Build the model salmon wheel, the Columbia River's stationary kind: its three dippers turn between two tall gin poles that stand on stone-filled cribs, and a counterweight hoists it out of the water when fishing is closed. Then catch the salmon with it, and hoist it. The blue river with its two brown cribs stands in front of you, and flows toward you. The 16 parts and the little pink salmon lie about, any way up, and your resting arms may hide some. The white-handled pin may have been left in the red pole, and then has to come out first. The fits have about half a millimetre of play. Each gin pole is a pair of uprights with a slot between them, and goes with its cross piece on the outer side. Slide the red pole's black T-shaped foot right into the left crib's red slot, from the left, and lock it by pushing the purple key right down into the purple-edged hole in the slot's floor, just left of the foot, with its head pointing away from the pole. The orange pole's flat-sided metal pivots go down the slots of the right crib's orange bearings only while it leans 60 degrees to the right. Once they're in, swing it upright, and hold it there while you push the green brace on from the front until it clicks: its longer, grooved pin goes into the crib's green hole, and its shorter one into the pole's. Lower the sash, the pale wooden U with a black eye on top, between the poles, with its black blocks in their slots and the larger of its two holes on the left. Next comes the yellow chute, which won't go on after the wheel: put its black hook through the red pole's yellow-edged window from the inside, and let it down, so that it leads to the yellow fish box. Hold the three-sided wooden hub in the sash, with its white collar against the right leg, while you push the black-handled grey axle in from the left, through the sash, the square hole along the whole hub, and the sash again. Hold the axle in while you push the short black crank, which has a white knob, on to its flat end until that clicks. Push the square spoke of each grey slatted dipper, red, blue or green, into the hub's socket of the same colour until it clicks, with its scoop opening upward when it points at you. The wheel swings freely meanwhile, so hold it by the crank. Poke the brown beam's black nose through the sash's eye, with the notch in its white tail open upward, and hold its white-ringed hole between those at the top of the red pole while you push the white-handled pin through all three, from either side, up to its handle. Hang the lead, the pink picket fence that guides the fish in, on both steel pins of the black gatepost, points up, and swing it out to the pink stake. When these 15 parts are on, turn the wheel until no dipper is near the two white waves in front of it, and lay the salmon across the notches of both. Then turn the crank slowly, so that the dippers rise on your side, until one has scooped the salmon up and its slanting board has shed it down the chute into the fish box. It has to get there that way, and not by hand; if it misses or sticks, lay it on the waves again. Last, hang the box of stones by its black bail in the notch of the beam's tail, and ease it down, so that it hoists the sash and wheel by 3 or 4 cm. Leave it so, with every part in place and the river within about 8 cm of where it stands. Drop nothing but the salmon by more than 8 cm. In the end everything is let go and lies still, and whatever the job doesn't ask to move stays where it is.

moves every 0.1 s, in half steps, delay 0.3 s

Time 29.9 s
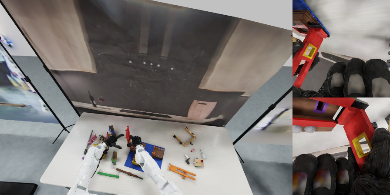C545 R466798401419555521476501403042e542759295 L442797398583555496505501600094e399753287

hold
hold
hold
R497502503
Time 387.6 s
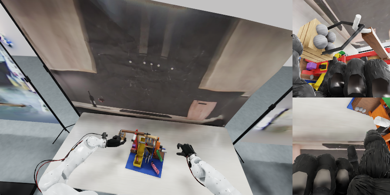C545 R564764366432571518473499404030e617693259 L448764397522557579597497475065e375718297

L486468454
L486468454
L486468454
L486466454
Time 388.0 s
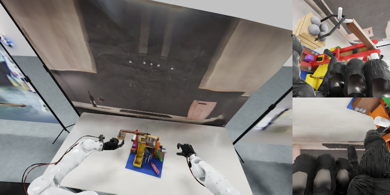C545 R564764366432571518473499404030e617693259 L445758388522557579597497475065e369711290

L488466455
L488468455
L492480470
L497492489
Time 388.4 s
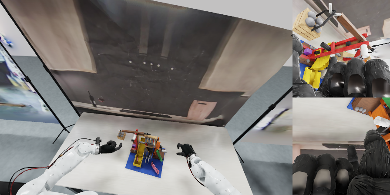C545 R564764366432571518473499404030e617693259 L443751379522557579597497475065e366703282

hold
hold
hold
hold
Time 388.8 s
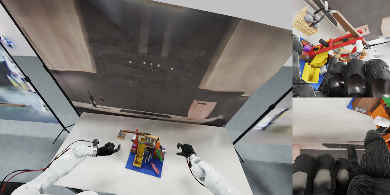C545 R564764366432571518473499404030e617693259 L441748374522557579597497475065e364698278

hold
hold
hold
hold
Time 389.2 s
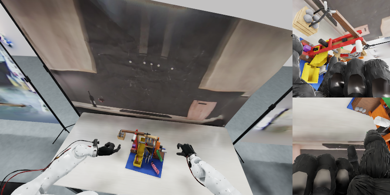C545 R564764366432571518473499404030e617693259 L441748374522557579597497475065e364698278

hold
hold
hold
hold
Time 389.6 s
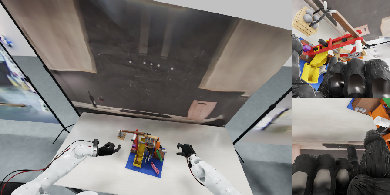C545 R564764366432571518473499404030e617693259 L442748374522557579597497475065e364698278

hold
hold
hold
hold
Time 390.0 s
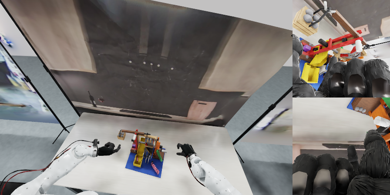C545 R564764366432571518473499404030e617693259 L441748374522557579597497475065e364698278

hold
hold
hold
hold
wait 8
done
